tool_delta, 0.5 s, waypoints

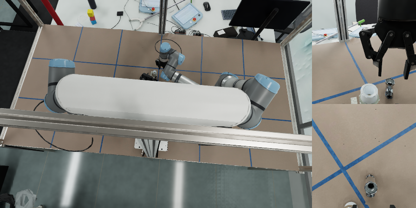R 78 1434 794, -1 100 -5, 79 -2 -61, 52. L -12 1422 733, 36 48 80, 90 4 -42, 70. Camera 1541, 2 95 32, 100 -2 0

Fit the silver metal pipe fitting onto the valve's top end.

done
